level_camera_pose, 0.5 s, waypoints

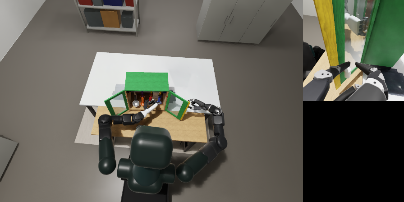R 295 1047 556, -92 38 -6, -9 -8 99, 9, tips 20 77 203, 16 109 200, 3 69 135, -20 76 137, -43 84 138. L 18 1106 634, -4 19 98, 100 7 3, 16, tips 7 92 184, 9 131 179, 20 97 133, 42 104 129, 65 111 125. Camera 1277, 2 87 49, 100 -2 0
R574762389408538494491492599009t500500500i500500500m500500500r500500500l500500500 L504776408496519598600507503016t500500500i500500500m500500500r500500500l500500500

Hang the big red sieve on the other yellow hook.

R574762389408538494490492599007 L505779410496519598600506503000
